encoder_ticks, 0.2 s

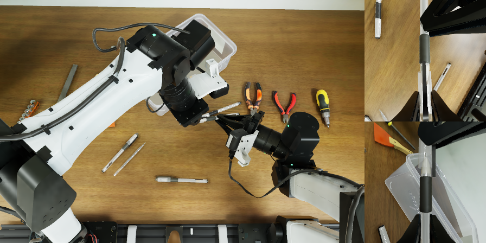R joints -1 80 11 50 -58 -68, 275 -105 145, 50 85 -17, 61 -20 77, 10. L joints -40 108 98 -73 19 15, 259 -35 186, -12 -33 -94, -81 -51 28, 11. Camera 39 -1 747, 36 -1 -93, 1 -100 1
2041,2961,2176,2615,1388,1275,10,1587,3278,3164,1216,2266,2221,11

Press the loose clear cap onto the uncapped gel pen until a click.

2041,2961,2176,2615,1387,1275,0,1585,3288,3173,1217,2267,2218,0
